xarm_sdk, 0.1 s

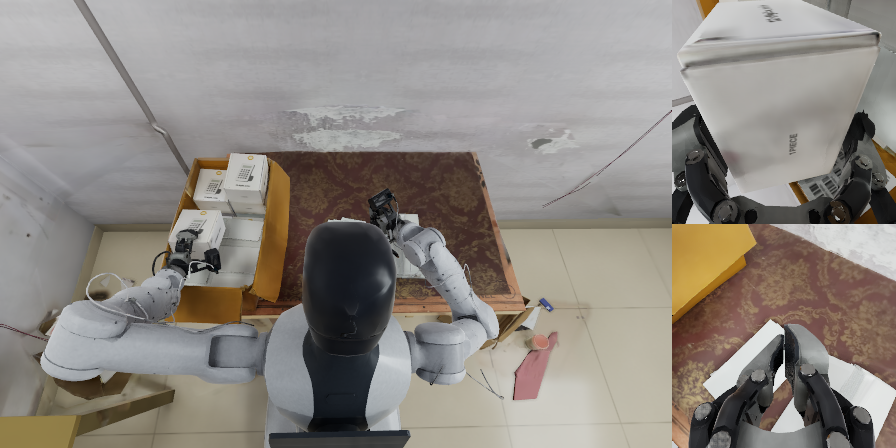R 458 -122 299, 75 52 -42, 57 -82 0, 0. L 368 466 225, 86 -5 -51, -51 3 -86, 101. Camera -110 22 1267, 47 -3 -88, -2 -100 2
right.set_servo_cartesian([457.8, -122.4, 299.3, 179.4, -65.2, 35.4])
right.set_gripper_position(0)
left.set_servo_cartesian([368.2, 465.7, 225.3, -120.7, -0.2, -93.3])
left.set_gripper_position(716)

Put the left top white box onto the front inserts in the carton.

right.set_servo_cartesian([457.8, -122.6, 299.3, 179.3, -65.1, 35.5])
left.set_servo_cartesian([370.8, 466.1, 220.5, -122.2, 0.1, -93.3])
left.set_gripper_position(427)
